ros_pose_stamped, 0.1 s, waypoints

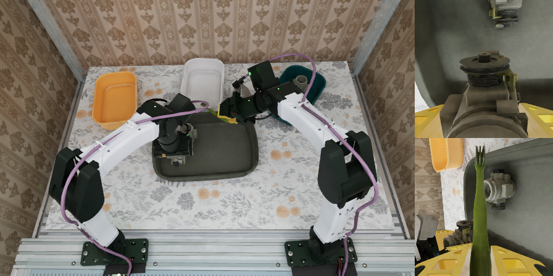R 368 -27 193, 14 76 -63, 3 -64 -77, 16. L 277 124 124, 12 -1 -99, 4 -100 2, 59. Camera -154 -19 956, 50 4 -86, 1 -100 -5
right_pose: {position: {x: 0.3683, y: -0.0269, z: 0.1931}, orientation: {x: -0.903, y: 0.017, z: -0.069, w: 0.423}}
right_gripper: {position: 0.0157}
left_pose: {position: {x: 0.2775, y: 0.1238, z: 0.1236}, orientation: {x: 0.998, y: 0.021, z: 0.058, w: 0.008}}
left_gripper: {position: 0.0591}

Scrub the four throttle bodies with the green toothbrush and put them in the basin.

right_pose: {position: {x: 0.3796, y: -0.0208, z: 0.2116}, orientation: {x: -0.892, y: 0.001, z: -0.115, w: 0.438}}
right_gripper: {position: 0.0000}
left_pose: {position: {x: 0.2882, y: 0.1294, z: 0.1238}, orientation: {x: 0.997, y: 0.022, z: 0.079, w: -0.002}}
left_gripper: {position: 0.0182}
